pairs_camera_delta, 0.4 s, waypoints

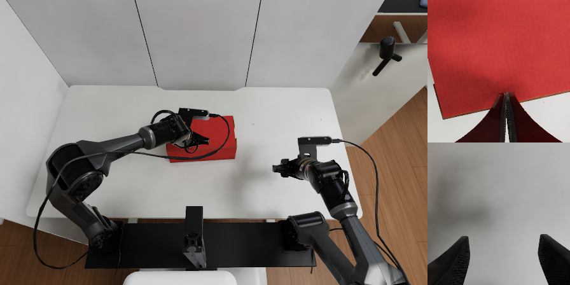R 253 74 824, -3 0 100, 100 0 3, 59. L -94 -3 894, 3 16 99, 99 13 -5, 0. Camera 933, 1 -48 -88

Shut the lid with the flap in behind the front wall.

R: position x=+1 y=+10 z=+1 rotation rx=-3.0 ry=+0.5 rz=-0.1 | L: position x=-1 y=-6 z=-6 rotation rx=+0.7 ry=+0.2 rz=-0.6
